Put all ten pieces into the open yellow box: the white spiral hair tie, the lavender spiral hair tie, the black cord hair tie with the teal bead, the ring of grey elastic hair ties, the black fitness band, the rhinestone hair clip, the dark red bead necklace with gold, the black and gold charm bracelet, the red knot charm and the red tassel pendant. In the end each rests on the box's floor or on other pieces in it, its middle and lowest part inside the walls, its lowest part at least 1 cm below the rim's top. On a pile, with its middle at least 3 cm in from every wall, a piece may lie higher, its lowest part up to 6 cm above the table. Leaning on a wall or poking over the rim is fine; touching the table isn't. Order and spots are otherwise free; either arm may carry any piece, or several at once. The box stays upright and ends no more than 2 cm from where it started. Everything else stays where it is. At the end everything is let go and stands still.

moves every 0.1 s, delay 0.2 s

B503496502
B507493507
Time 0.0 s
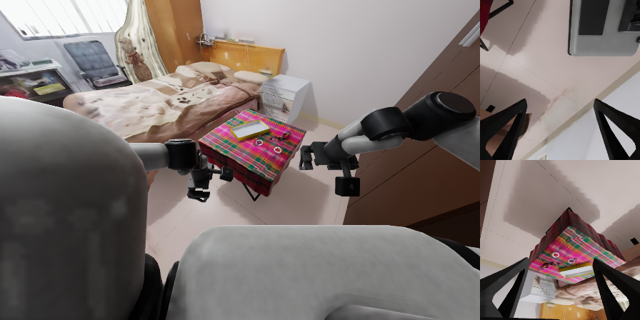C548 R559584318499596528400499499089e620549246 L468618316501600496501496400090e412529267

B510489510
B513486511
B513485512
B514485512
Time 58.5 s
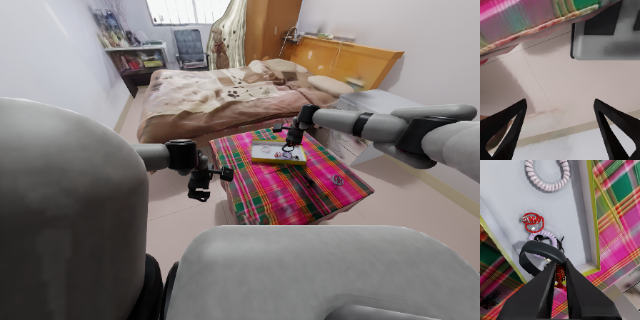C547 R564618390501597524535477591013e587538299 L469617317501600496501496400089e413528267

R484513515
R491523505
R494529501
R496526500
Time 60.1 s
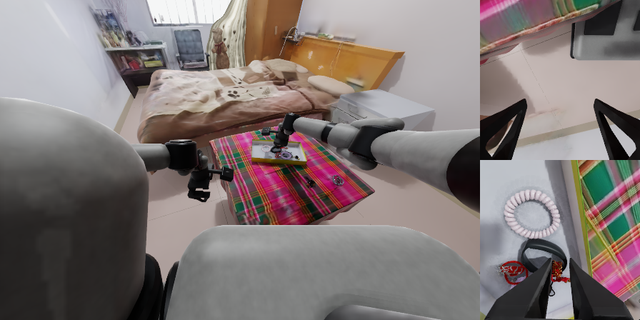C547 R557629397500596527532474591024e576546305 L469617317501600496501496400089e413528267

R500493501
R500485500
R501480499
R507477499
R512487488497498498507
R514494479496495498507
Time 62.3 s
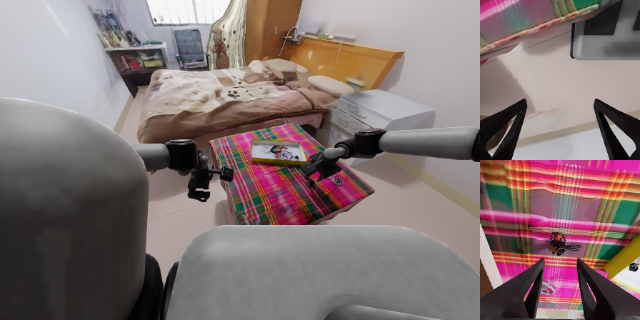C547 R583621336499600501459499591045e610517268 L469617317501600496501496400089e413528267

R504501496
R504501496
R503501496
R502501497
hold
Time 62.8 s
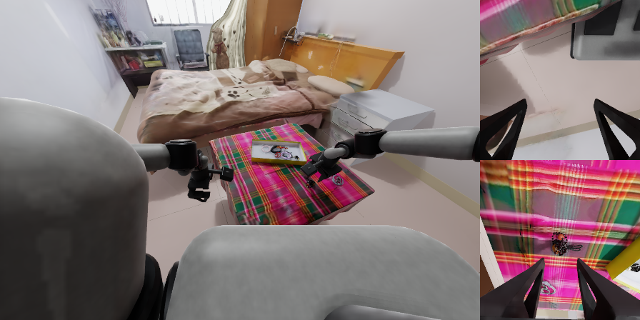C547 R584621336499600500459500591045e610517268 L469617317501600496501496400089e413528267

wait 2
R499510500500497500500
R498518500500494500500
R495525499500493501500
R492527499500493501500
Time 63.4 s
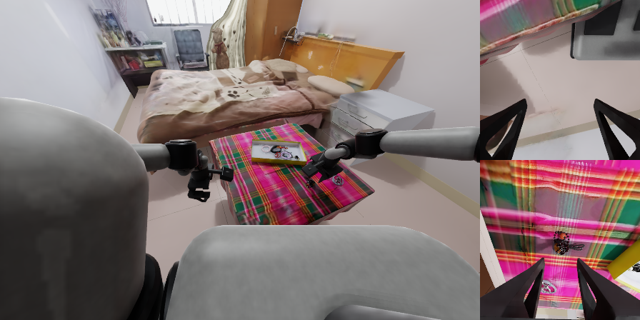C547 R585622335501600500455500590045e610518268 L469617317501600496501496400089e413528267

R493524500500495501500
R495521501
R496516501
R496512501
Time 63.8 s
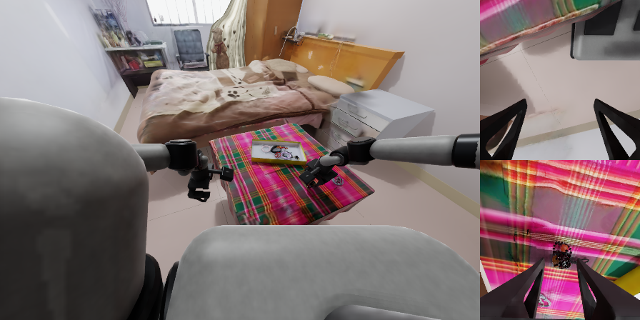C547 R584631335501600500450501587045e610521271 L469617317501600496501496400089e413528267

R496509502
R497508502
R497506502501500501460
R497504502501500501460
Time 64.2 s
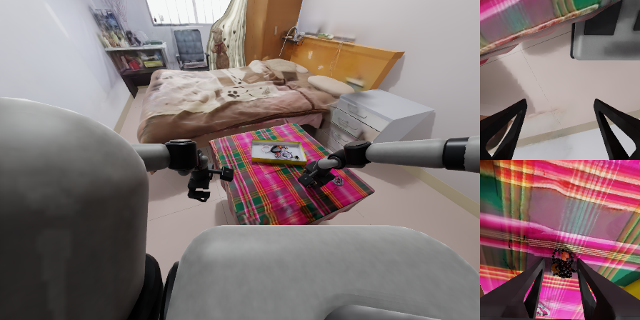C547 R584633334501600499450501586045e609523272 L469617317501600496501496400089e413528267

R497503503501500501470
R497503503501500501475
R497503502501500501475
R497503501500500501475
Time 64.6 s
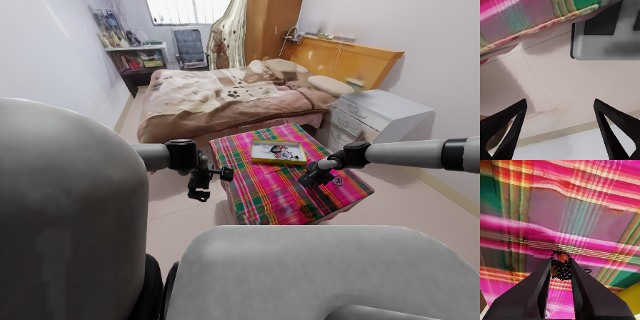C547 R584634335500600500450500586026e609523273 L469617317501600496501496400089e413528267

R498498501
R498493500
R499481499
R500470499
R503467502
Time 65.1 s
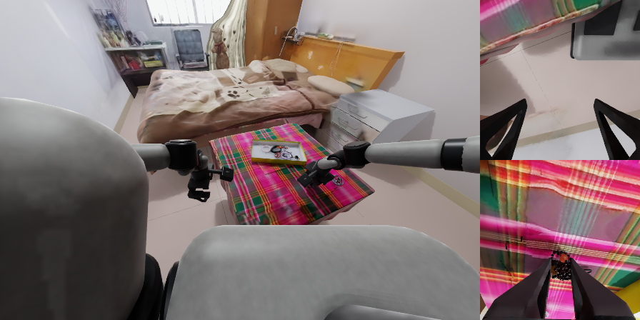C547 R583632335499600500449500586026e609522272 L469617317501600496501496400089e413528267

R505471501
R503483499
R502491499
R502497499
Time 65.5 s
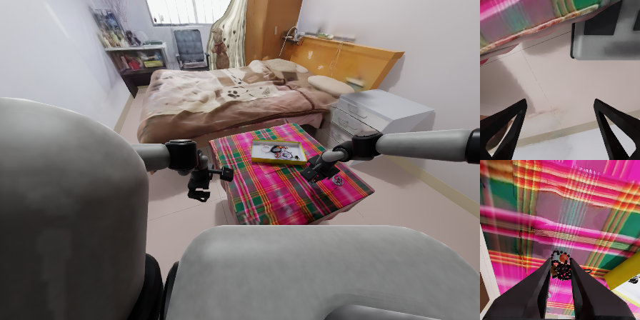C547 R583623335500600500449500586026e610518269 L469617317501600496501496400089e413528267

R502497498
R501497499
R501497499
R501498500
hold
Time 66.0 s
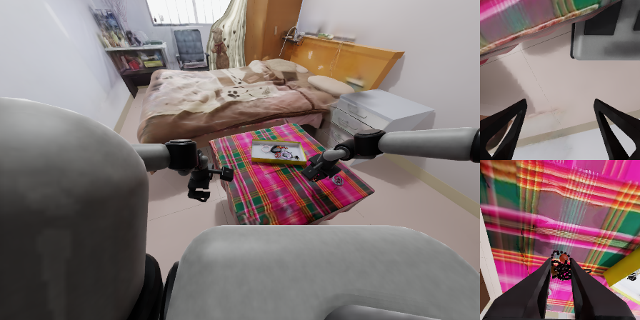C547 R583622335500600500450500586026e610517268 L469617317501600496501496400089e413528267

hold
R499500507501501500490
R499500515502502499490
R497501533505505499490
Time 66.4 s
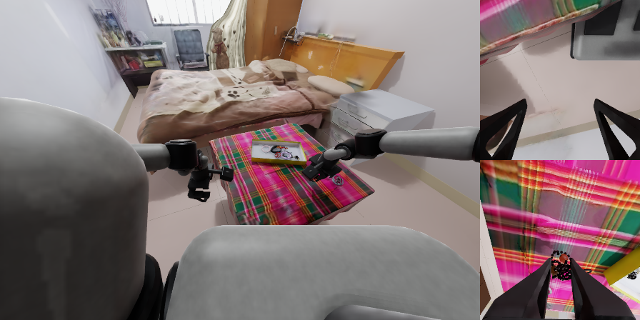C547 R583621335500600500450500586026e610517268 L469617317501600496501496400089e413528267

R494503546507507499490
R491504555508508500490
R489505559508509500490
R489505562509510500490
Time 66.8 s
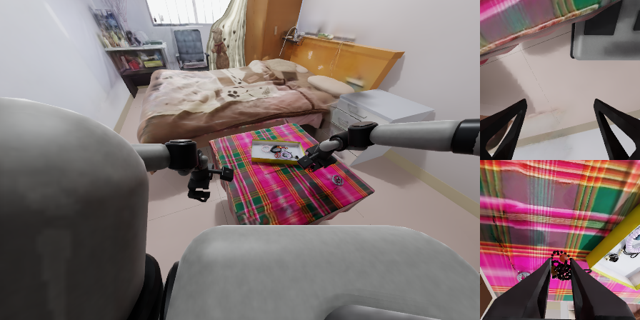C547 R583619352502600509458493590026e607521276 L469617317501600496501496400089e413528267

R487506561510509501490
R488506556509508501490
R490506552508507501490
R491511537506505501490
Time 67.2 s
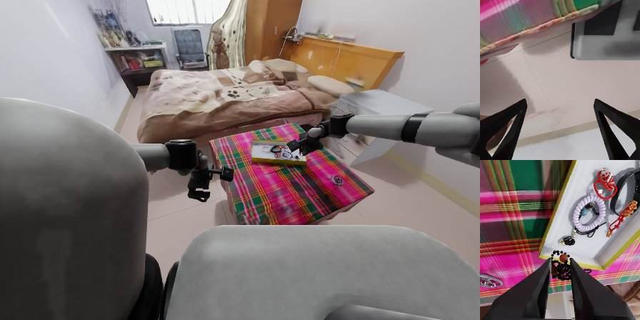C547 R581618377504598521472481594026e600529287 L469617317501600496501496400089e413528267

R492517523504503500490
R495527510
R497531504
R497528500
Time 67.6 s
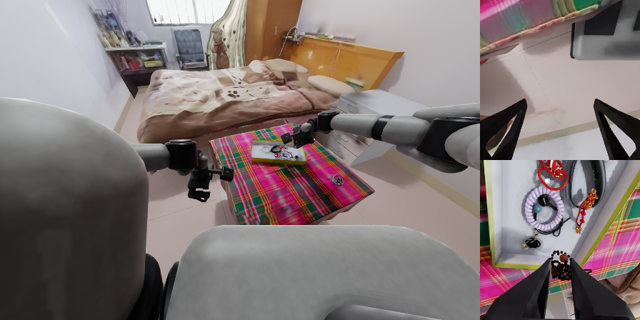C547 R579622388505596526477475594026e594536294 L469617317501600496501496400089e413528267

R497523500
R496513502501499501514
R497507502501499501513
R498504502501499500512
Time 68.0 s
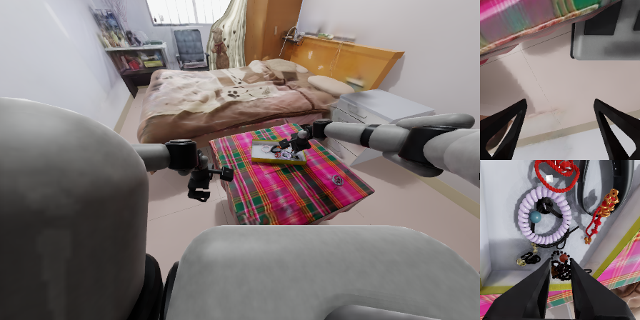C547 R579630388505596526477476594026e592540296 L469617317501600496501496400089e413528267

R499504502
R498504502
R498504502
R498504501
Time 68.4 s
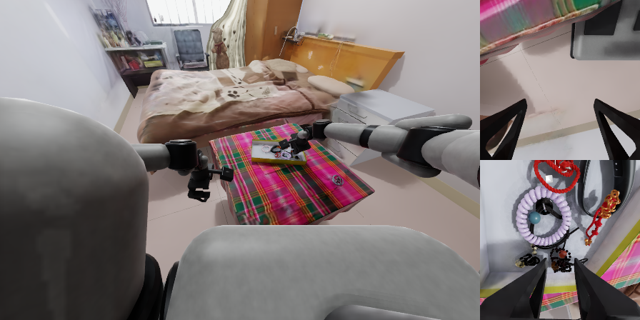C547 R579630388505596526477475594037e592541296 L469617317501600496501496400089e413528267

R499503500
hold
hold
hold
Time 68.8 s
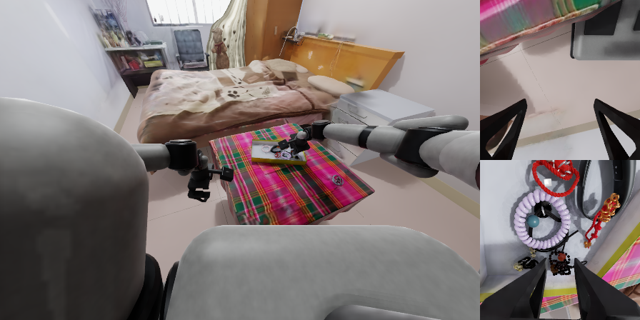C547 R578631388504596527476475594037e592540296 L469617317501600496501496400089e413528267

R500492500
R500483500
R501475500
R506472499
R515483487497498498508
R522493478495494497508
R535500462492488497515
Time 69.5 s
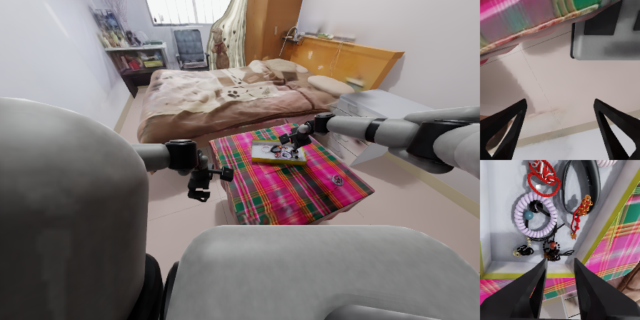C547 R578621389503596528474474593040e595535294 L469617317501600496501496400089e413528267

R544501452491484496511
R553499447491482496516
R555497447491482496511
R552498446491481497508
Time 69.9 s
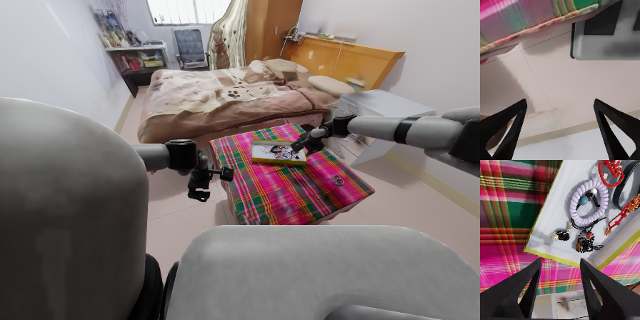C547 R591622371501598517452485587058e602529286 L469617317501600496501496400089e413528267

R549499446491480498500
R545499451492482499500
R545499454493485499500
R531500468495490499500
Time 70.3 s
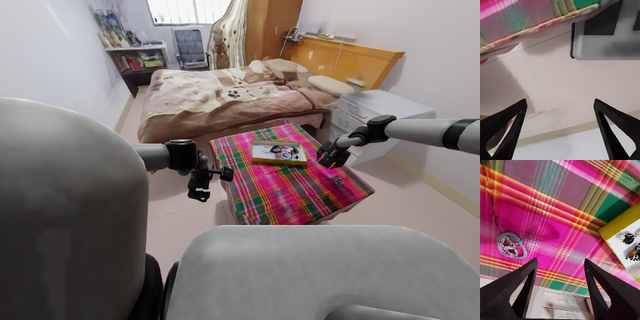C547 R608621351500600506428496569065e608525277 L469617317501600496501496400089e413528267

R520502478496494500500
R508502490498497500500
R503501496
R503500499
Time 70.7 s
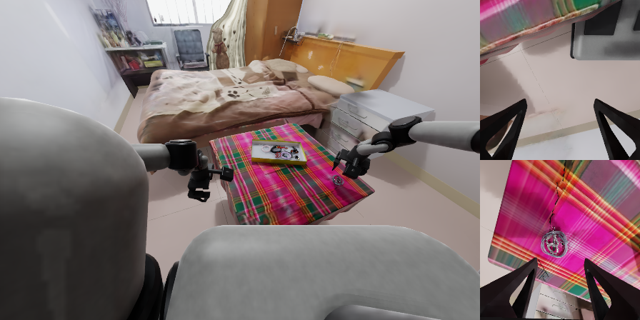C547 R616621341499600499420500560065e610523274 L469617317501600496501496400089e413528267

R504500499
R504500499
R503500499
R503500499
R502500500
hold
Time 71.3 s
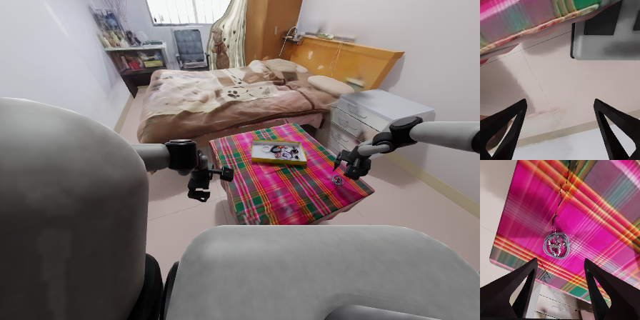C547 R617621341500600500421500561065e610523274 L469617317501600496501496400089e413528267

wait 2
R501510500
R502518499
R502525499
R498526499
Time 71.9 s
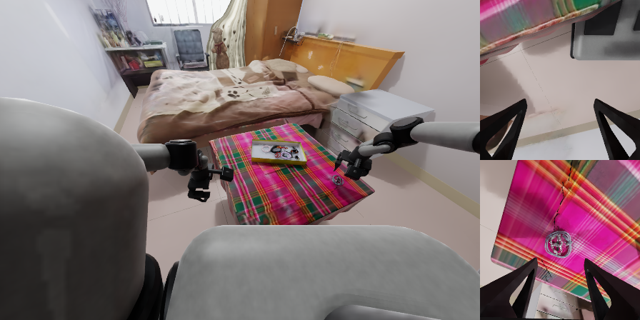C547 R619623341501600500421501561065e610525274 L469617317501600496501496400089e413528267

R496523501
R495520501
R496515502
R496511502
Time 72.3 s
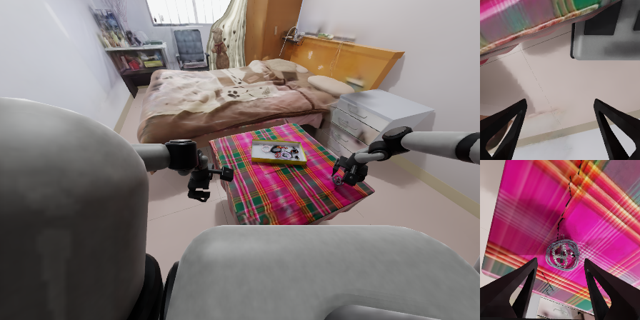C547 R619630340501600499421501561065e610528276 L469617317501600496501496400089e413528267

R496508502
R496507502
R496505502500500501460
R496505502500500501460
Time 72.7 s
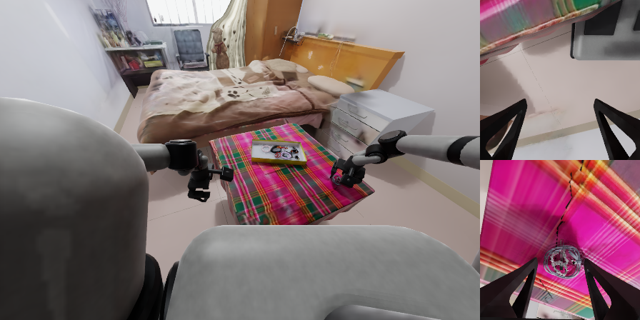C547 R619634340501600500421501561065e609531277 L469617317501600496501496400089e413528267

R497505500500500501460
R498505499500500500462
R498505499500499500462
R498504499500500500462
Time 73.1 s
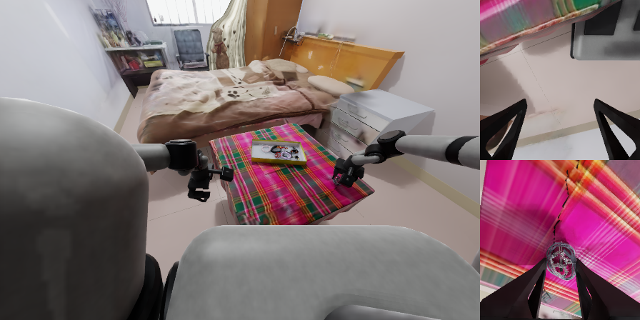C547 R619634341500600500421500561040e609531277 L469617317501600496501496400089e413528267

R498499499
R499492499
R499481499
R502471499
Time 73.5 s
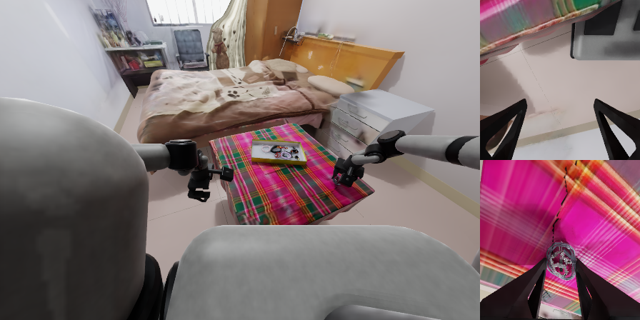C547 R618633341500600501421499562040e610530277 L469617317501600496501496400089e413528267

R502468501
R501471500
R500484498
R501494497
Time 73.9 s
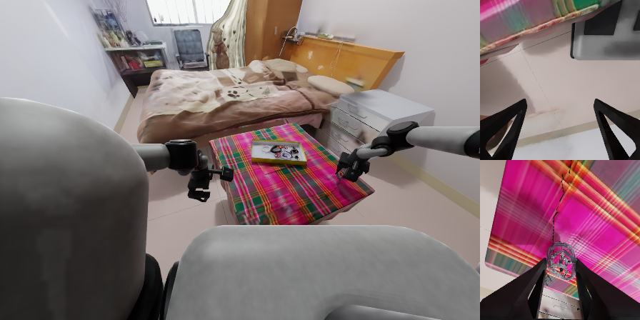C547 R619623342500600501422499562040e610525274 L469617317501600496501496400089e413528267

R500500496
R500501496
R500500497
R500500498
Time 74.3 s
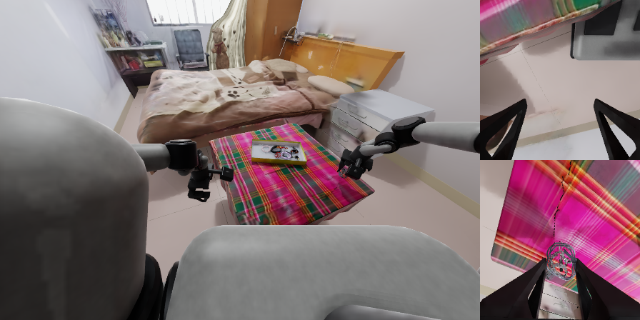C547 R619621342500600501421499562039e610524273 L469617317501600496501496400089e413528267

hold
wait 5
R496501502
R492501504
R480501510502499501490
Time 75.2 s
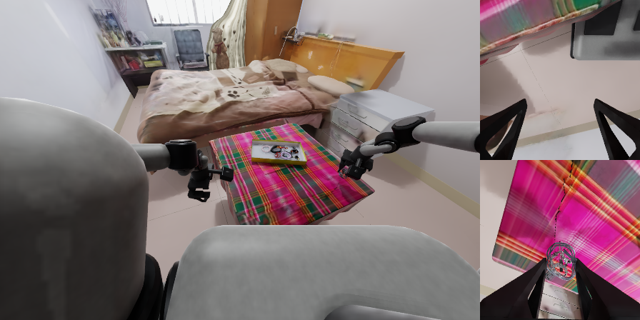C547 R619621341500600500421500562039e610523273 L469617317501600496501496400089e413528267

R471501516504499501490
R456501523504499501490
R448501527505499501490
R439500531506499502490
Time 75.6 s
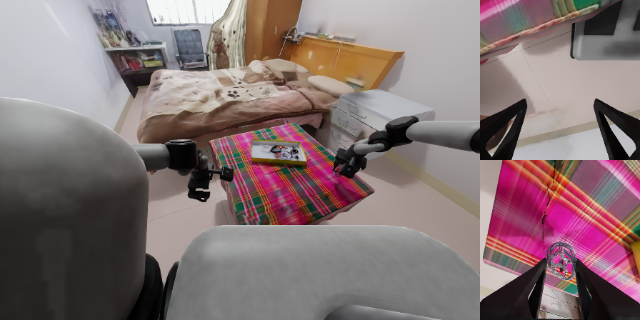C547 R610621345500600503422498562039e609523274 L469617317501600496501496400089e413528267

R436500532505499502490
R434500533505499502490
R432500533506499502490
R432499533506499502490
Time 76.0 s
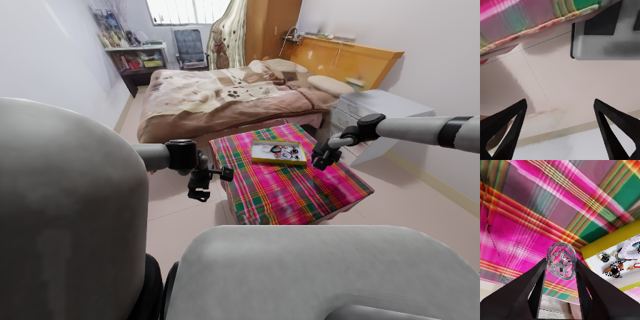C547 R587620357499599510422493562039e605525280 L469617317501600496501496400089e413528267

R432499533506499502490
R431498534507499502490
R430499533506499502490
R436501529505499502490
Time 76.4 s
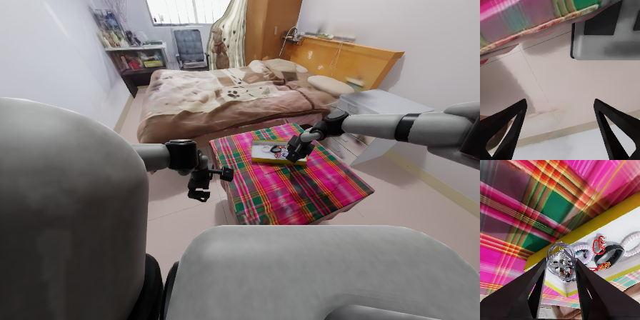C547 R562619370497598518422486561039e598529290 L469617317501600496501496400089e413528267

R442502527505499501490
R453503522504499501490
R460502518504499501490
R474506513
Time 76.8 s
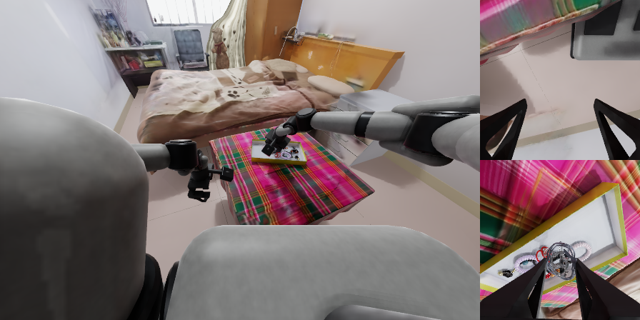C547 R540619380495597524421481559039e588534298 L469617317501600496501496400089e413528267

R483511509
R491521505
R494527502
R495525501
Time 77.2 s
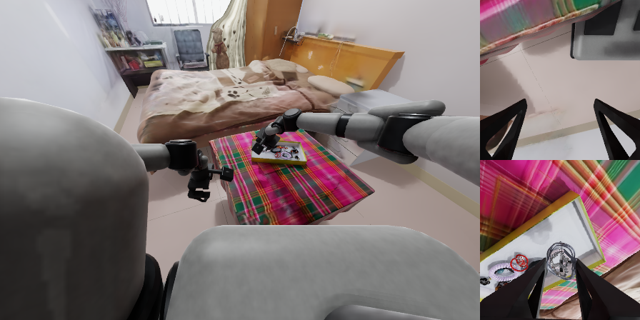C547 R533622384496596526421481558039e582538302 L469617317501600496501496400089e413528267

R494519501
R494510502502500502514
R494505502502500502513
R496503503501500501512
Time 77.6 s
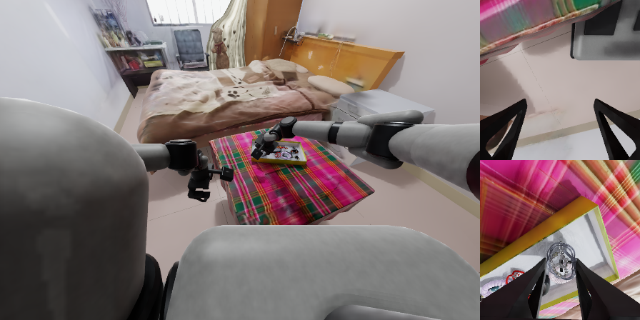C547 R533630383496597526421481559040e580542303 L469617317501600496501496400089e413528267

R496502503
R495502502
R495502501
R495502501
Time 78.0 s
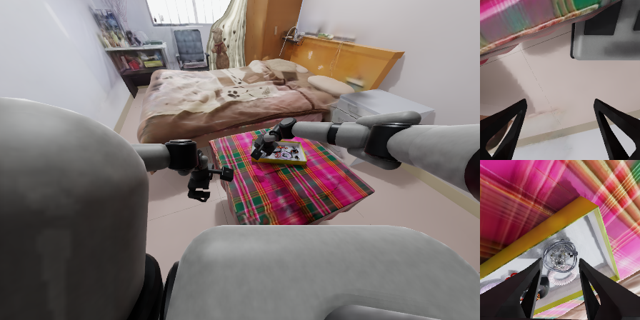C547 R533630383496596526421481559050e580543303 L469617317501600496501496400089e413528267

R496501501
R497501502
R499501502
hold
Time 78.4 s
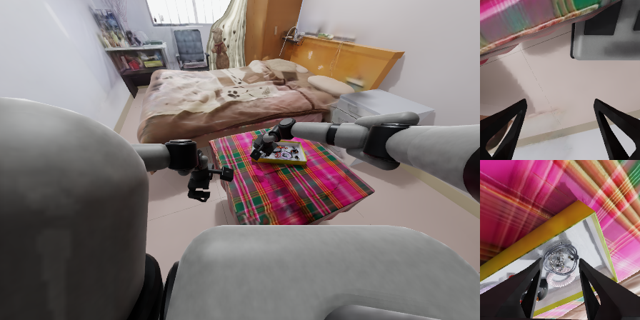C547 R532630384495596526421480558050e580543303 L469617317501600496501496400089e413528267

hold
hold
R500491500
R500482500
R502471500
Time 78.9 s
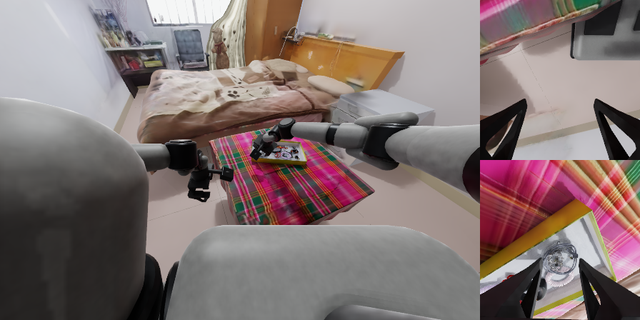C547 R532630384495596527421480558050e580542303 L469617317501600496501496400089e413528267

R507465500
R515465496497501498511
R520466492493501497511
R527469486490501497516
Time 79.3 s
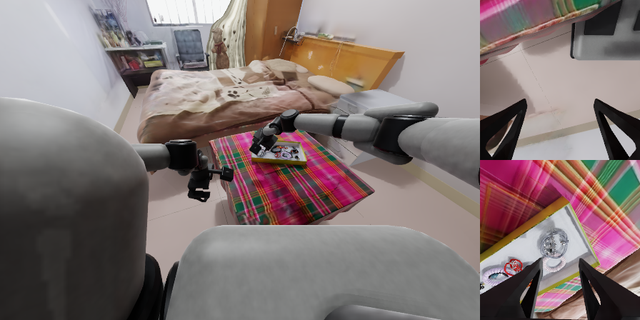C547 R531618383494596526421479558055e583536301 L469617317501600496501496400089e413528267

R529469485489501497511
R531474483488501496516
R530478484487501496511
R524484488490501497516
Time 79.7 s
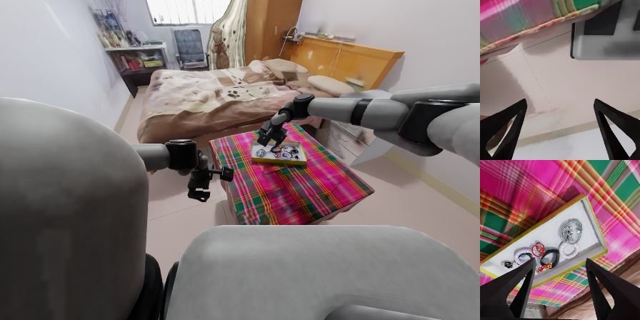C547 R540607377497599510421492560074e586529299 L469617317501600496501496400089e413528267

R519489492494501498511
R510495495497500499507
R506497498
R505498499
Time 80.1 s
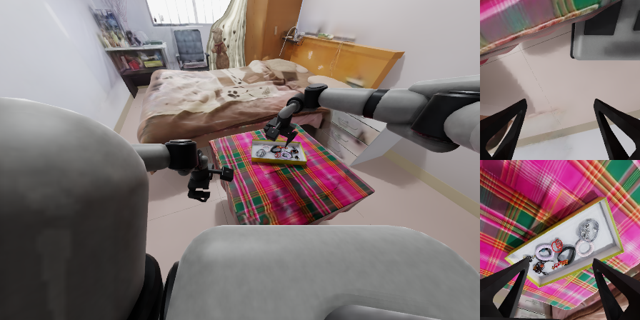C547 R546602373499600501420499561089e588526298 L469617317501600496501496400089e413528267

R505498499
R504498499
R504498499
R503499499
R502500499
